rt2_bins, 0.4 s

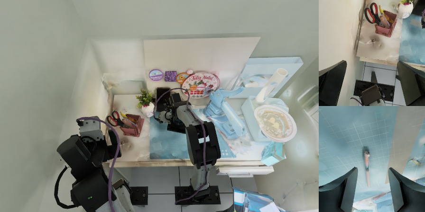R 338 -127 37, 9 2 -100, 97 -22 8, 52. L 141 205 352, 82 13 -56, 15 -99 0, 87. Camera -84 -14 985, 51 2 -86, -1 -100 -2

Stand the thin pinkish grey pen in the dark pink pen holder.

0 128 128 128 128 128 128 100 128 128 128 128 128 128 0
